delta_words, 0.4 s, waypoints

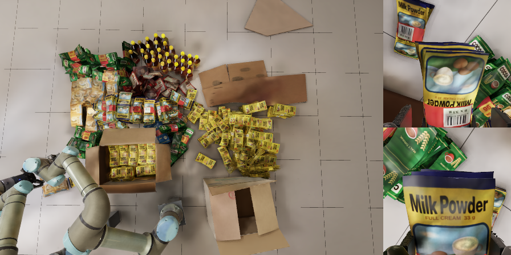R -878 1278 -132, -15 98 -10, 54 -1 -84, 77. L -948 1223 -175, 38 89 24, -53 0 85, 87. Camera 1550, 0 100 10, 100 0 0

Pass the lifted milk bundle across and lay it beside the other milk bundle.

R down 1 close 39 L right 25 down 62 away 14 ccw 1 open 1
